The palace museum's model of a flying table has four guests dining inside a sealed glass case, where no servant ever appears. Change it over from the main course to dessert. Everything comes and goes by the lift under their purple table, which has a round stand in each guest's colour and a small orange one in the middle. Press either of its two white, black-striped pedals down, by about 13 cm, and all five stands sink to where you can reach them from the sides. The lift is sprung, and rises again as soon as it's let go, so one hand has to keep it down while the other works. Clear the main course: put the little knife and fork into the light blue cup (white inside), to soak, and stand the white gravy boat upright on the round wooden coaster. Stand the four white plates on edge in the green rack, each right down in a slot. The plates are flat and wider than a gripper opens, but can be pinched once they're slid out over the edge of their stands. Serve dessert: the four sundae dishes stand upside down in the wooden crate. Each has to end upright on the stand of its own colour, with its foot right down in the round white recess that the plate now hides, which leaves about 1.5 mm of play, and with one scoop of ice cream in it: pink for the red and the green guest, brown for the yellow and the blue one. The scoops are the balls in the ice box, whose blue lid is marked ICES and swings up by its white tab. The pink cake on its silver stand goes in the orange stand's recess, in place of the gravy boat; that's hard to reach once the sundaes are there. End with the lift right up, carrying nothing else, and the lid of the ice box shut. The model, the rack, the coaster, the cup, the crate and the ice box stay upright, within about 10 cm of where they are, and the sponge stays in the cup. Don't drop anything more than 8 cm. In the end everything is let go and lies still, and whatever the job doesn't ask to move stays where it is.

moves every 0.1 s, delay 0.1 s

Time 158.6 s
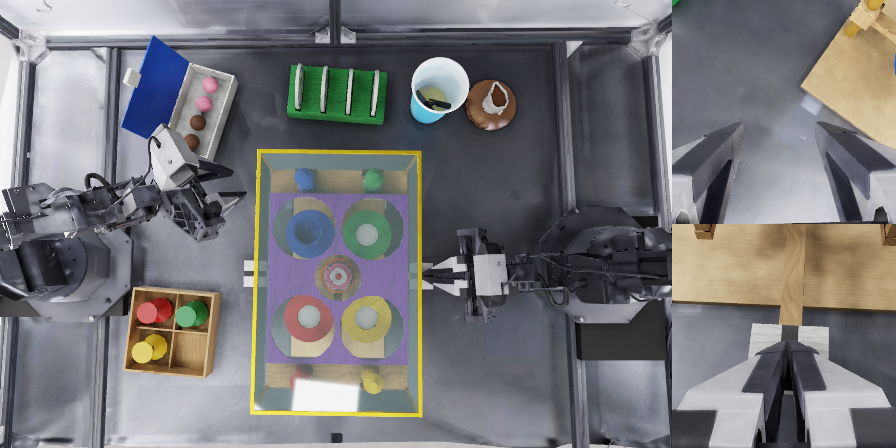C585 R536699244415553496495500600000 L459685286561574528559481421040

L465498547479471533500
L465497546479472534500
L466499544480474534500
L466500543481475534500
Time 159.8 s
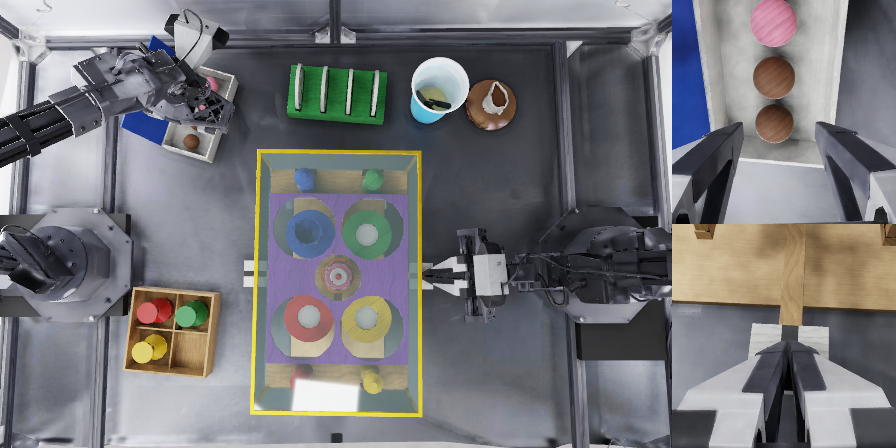C585 R536699244415553496495500600000 L438696315485599505594516471040

L497501499
L497501499
L497501499
L498500500
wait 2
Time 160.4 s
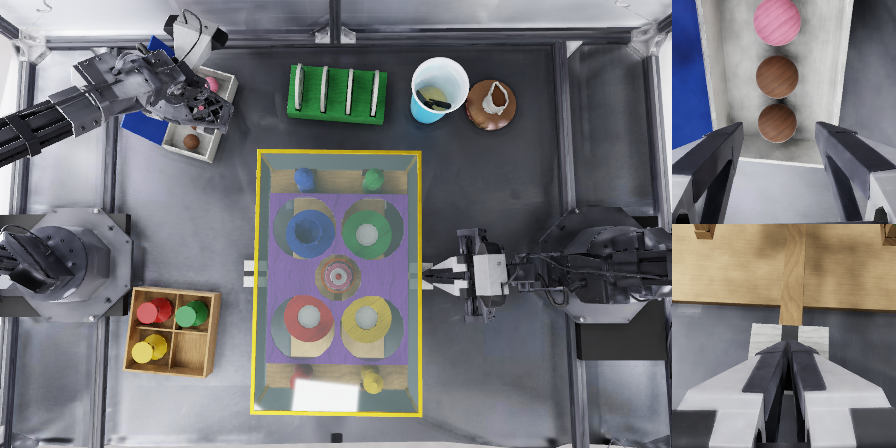C585 R536699244415553496495500600000 L437696314484599504594516471040

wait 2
L500508504
L499517508
L498522509
L497523508
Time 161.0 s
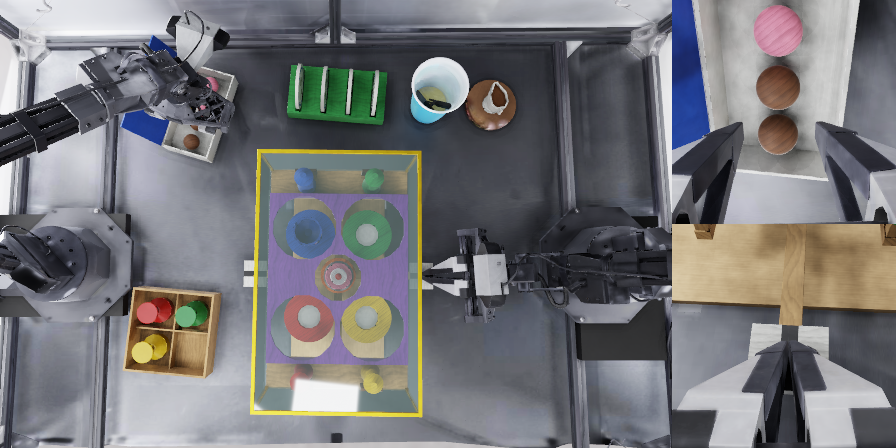C585 R536699244415553496495500600000 L437699316484599504594517472040

L497522504
L497520502
L496518500
L496517500
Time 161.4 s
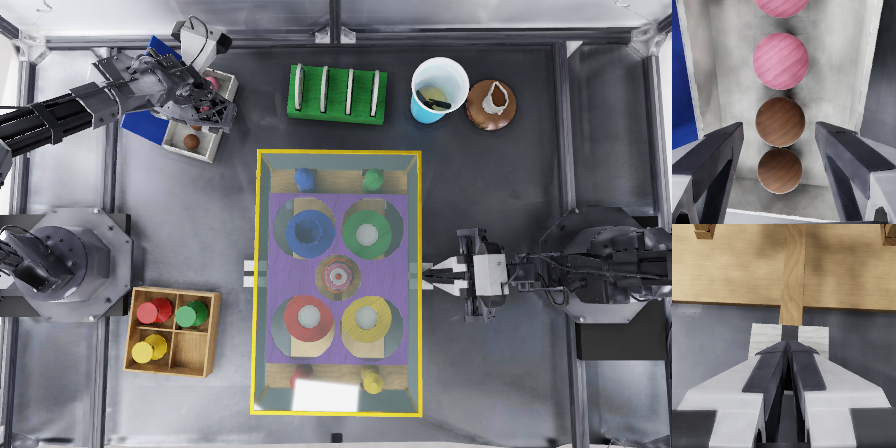C585 R536699244415553496495500600000 L436707318484599504594517471040

L498511500
L499505500
L499502499500500500493
L499501499500500500493
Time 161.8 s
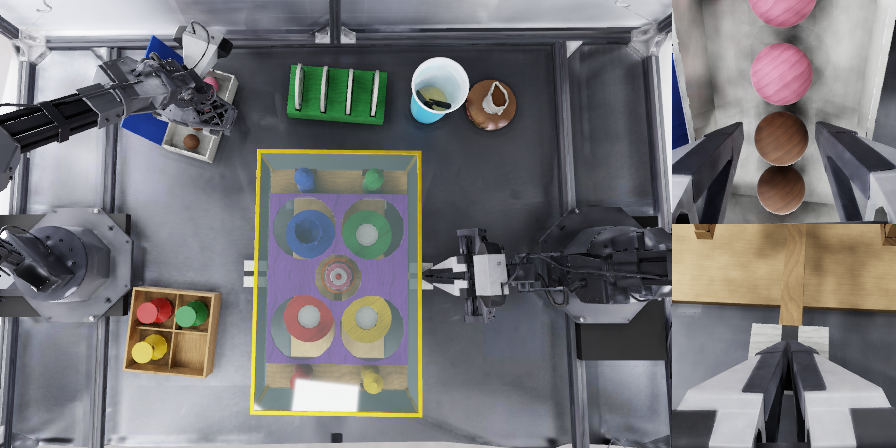C585 R536699244415553496495500600000 L435710318484599504594517471039

L499501499500500500486
L499501499500500500486
L499500500500500500486
L500500500500500500486
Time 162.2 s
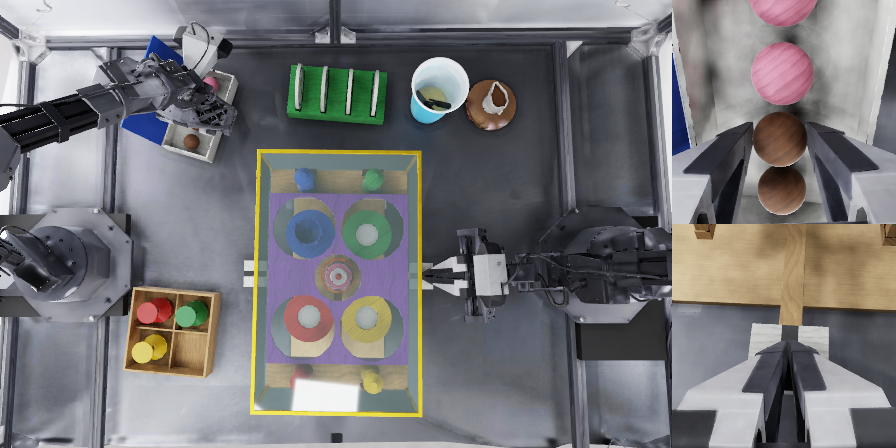C585 R536699244415553496495500600000 L435710318484599504594517471028

L500500500501500500493
L500500500500500500493
L500500500500500500493
hold
